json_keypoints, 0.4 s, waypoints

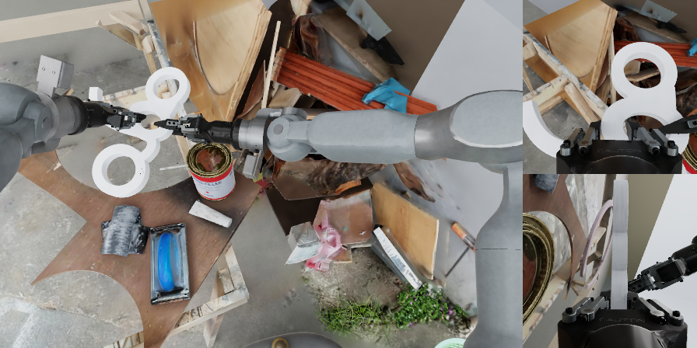R 612 202 210, 38 92 -9, -20 18 96, 20. L 657 255 208, 55 -39 -74, -55 -83 3, 36. Camera 127 70 798, 48 -10 -87, -20 -98 0
{"right": {"points": [566.3, 91.6, 220.7, 615.9, 198.4, 190.3, 607.8, 205.7, 229.2]}, "left": {"points": [591.3, 301.9, 296.6, 641.9, 232.1, 208.6, 672.6, 278.4, 207.1]}}

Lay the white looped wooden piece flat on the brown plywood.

{"right": {"points": [566.4, 91.4, 221.5, 619.3, 195.4, 175.8, 604.7, 208.3, 245.3]}, "left": {"points": [590.1, 300.8, 296.0, 650.7, 245.3, 208.1, 661.8, 261.9, 207.5]}}
